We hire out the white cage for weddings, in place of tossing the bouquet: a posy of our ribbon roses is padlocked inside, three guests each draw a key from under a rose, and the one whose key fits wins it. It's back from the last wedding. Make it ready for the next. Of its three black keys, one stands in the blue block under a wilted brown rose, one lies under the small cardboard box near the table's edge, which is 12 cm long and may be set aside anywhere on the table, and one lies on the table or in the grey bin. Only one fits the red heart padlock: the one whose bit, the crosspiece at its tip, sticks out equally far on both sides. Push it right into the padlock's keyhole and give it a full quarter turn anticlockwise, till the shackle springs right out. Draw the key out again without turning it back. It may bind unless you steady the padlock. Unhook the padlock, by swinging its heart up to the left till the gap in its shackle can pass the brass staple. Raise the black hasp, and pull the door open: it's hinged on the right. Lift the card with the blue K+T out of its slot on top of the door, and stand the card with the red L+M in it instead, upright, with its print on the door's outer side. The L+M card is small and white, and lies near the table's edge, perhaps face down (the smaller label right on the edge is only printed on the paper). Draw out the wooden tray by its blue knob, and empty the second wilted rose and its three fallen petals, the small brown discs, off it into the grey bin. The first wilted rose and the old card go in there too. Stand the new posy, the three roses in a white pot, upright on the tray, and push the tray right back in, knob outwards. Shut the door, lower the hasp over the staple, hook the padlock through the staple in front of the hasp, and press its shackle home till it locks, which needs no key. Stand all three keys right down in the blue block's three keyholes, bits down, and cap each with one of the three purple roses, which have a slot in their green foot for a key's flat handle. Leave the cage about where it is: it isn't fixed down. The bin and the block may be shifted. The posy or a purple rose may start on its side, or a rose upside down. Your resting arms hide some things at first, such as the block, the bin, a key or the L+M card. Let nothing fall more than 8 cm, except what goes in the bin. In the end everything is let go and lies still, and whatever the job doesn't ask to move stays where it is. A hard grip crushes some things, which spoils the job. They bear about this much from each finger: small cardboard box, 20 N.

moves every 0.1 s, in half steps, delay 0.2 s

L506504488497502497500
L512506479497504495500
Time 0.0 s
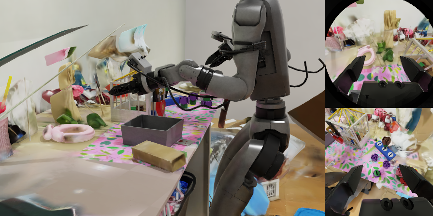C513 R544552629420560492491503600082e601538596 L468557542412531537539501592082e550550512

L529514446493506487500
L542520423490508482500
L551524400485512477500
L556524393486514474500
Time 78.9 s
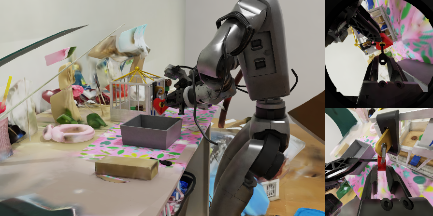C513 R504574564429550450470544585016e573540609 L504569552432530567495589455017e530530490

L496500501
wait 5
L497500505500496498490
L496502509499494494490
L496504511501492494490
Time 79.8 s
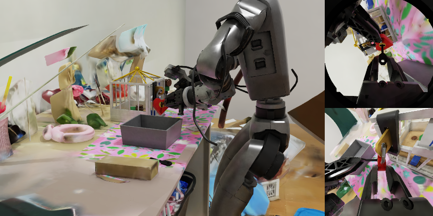C513 R504574564429550450470544585016e573540609 L504569553432530567496589455017e530530491

L498504511501492494490
L499504506502490489490
R501500496 L499504504504490483490
R503500495 L500502500508486472490
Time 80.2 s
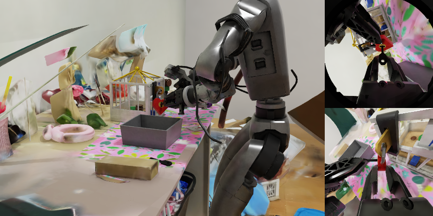C513 R503574564429550451471543585016e573540609 L503569555430532564500589455017e530532492

R503500495 L500502498512482462490
R503500495 L500502498513480458490
R503500495 L498502498513478458490
R503500495 L500502498513478456490
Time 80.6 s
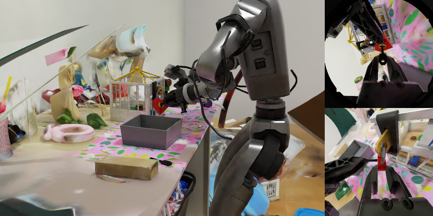C513 R503574565429550451471543586016e573539609 L503569555431540560518590461017e530532492

R503500495 L498502498513478456490
R501500496 L498502498513478456490
R501500496 L497502497513476458490
R501500496 L497502497513476458490
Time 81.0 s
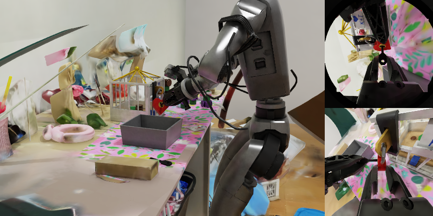C513 R503574565429550451471543586016e573539609 L503569555435552555545585472017e531532491

R501498496 L497502497513476458490
R501498496 L498502498513478458490
R501498496 L495500497513478458490
R501496496 L495500497513476458490
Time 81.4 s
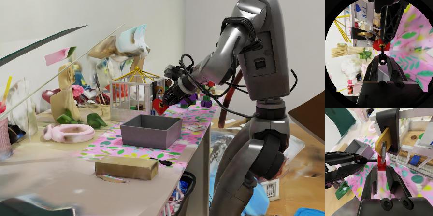C513 R503574565429550451471543586016e573539609 L504570555442562553565574485017e532533491

R499496496 L495500497515476458490
R499496496 L495500495515476460490
R499496496 L495500495514476460490
R499496496 L495500495514476460490
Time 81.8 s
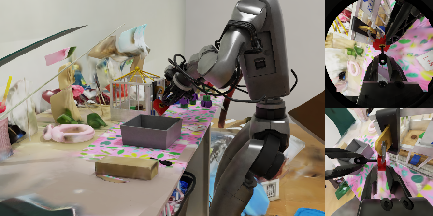C513 R504574565429551451471543586016e573539609 L504570555454572551585553502017e534535492

R499496496 L495500495513476458490
R499496496 L495500495513476458490
R499496496 L495500495513476458490
R499496496 L495500495514478462490
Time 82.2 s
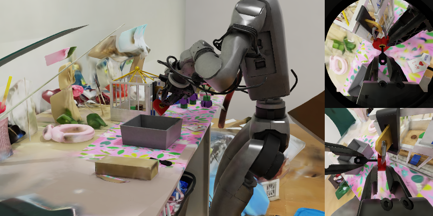C513 R504574565429551451471543586016e573539609 L504570555466578552594530517017e535538495

R499496496 L495500495512480464490
R499496496 L495500497509484475490
R499496496 L495500497504488483490
R498496498 L493498497503494493490
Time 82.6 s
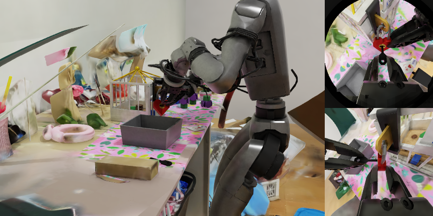C513 R504574564430551450471543585016e574539609 L504570555478581555595506530017e535540498

R496494499 L491496498
R496494499 L492496500
R496496499 L492496500
R496496499 L492496500
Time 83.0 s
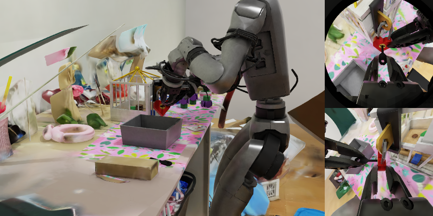C513 R504575564430551450471543585016e574539609 L504570555481581555595499533017e534540498

R496496499 L492496500
R496496499 L492496500
R496494499 L494496499
R498496498 L494496499
R498496498 L494496499
R498496498 L494496499
R498496498 L494496499
R498496498 L494496499
R497500497 L494500499
R497502497 L495504497
R499508494 L495508495
R498510492 L497512495
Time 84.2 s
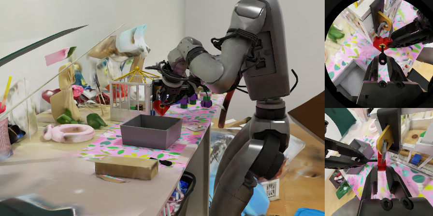C513 R504574564429550450471543585016e574540609 L504570554481581556594499533017e534540498

R500512492 L496514493
R500514492 L496514493
R500512492 L497512495
R501512494 L497512495
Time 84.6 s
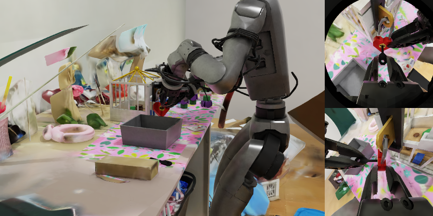C513 R504576563429550450471543585016e573540608 L504572553481581556594499533017e536540497

R503510493 L499510496
R505508495 L501508496
R505506495 L503506495
R505506495 L503506495
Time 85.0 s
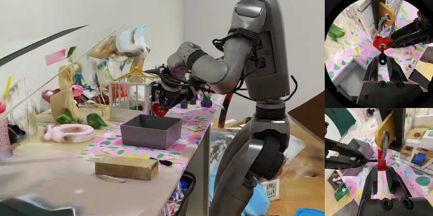C513 R503577563428549451471543586016e573541607 L503573553480580556594500533017e536540496

R505506495 L503506497
R505506497 L503506497
R505506497 L503506497
R505506497 L503506495
R505506497 L503506495
R505506495 L503506497
R505506497 L503506497
R503506497 L503506497
R503506497 L503506497
R503504497 L504502491
R505504497 L507500486497500503490
R505504497 L510496479497502505490
R504506501 L509494477497502505490
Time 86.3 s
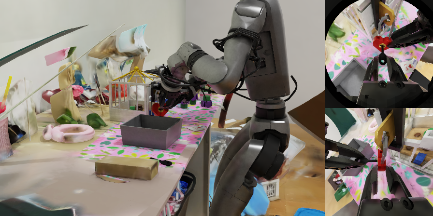C513 R503577562428549450470543585016e573541607 L503573553480580556594501533017e537540496

R503508505 L511490475
R502510510 L512488473496502501490
R502510510503504497490 L488474456498492500490
R502512510503504497490 L464462440500482502490
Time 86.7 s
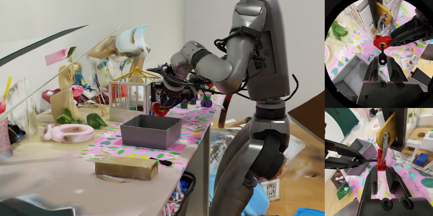C513 R503576561429547448468545584016e573541606 L504571549477580556595505532017e539538492

R502512510503504497490 L446462422509466504490
R503512512505502497490 L435470404515454511490
R503512512505502495490 L430486389521444520490
R503512512505502495490 L428496381525440527490
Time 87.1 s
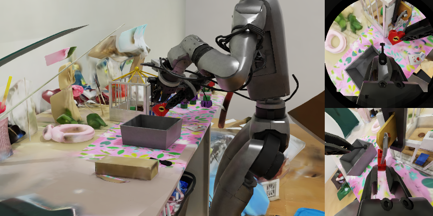C513 R503576560429547448469545583016e573541606 L498566540469579552590508542017e540536488

R503512512505502495490 L432516380530440532490
R503512512505502497490 L435530377530442534490
R503512512505502497490 L447550391529450528490
R503512512505502497490 L453560402528458524490
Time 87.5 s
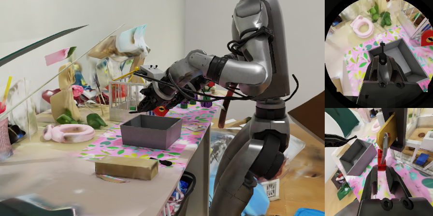C513 R503576560429547448469545583016e573541606 L485569518438564545564508576017e554539488

R503512512505502495490 L469566433524474515490
R503512512505502497490 L478564456521484510490
R503512512505504497490 L491550479513496503490
R501510512505504497490 L500538492510500498490
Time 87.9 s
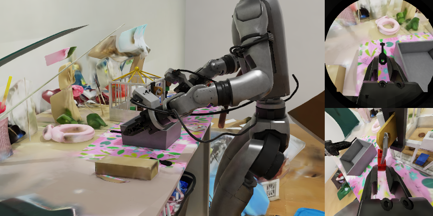C513 R503576560429547448468545583016e573541606 L477579503420548536542502591017e557544494

R503510512505504497490 L510530498505502495490
R502512510505502497490 L506510507
R501510512505502497490 L506502509
R502510510505502497490 L506500509
